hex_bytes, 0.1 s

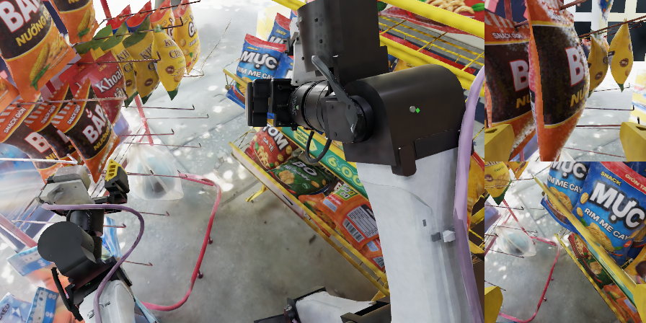R 77 287 359, -14 60 79, 99 7 12, 94. L -294 438 345, -16 -21 96, 99 -2 16, 75. Camera 1272, 0 77 64, 100 -1 0

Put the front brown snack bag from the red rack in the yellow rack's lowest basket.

8008008008008008000007ED7D88087E77F67F534E
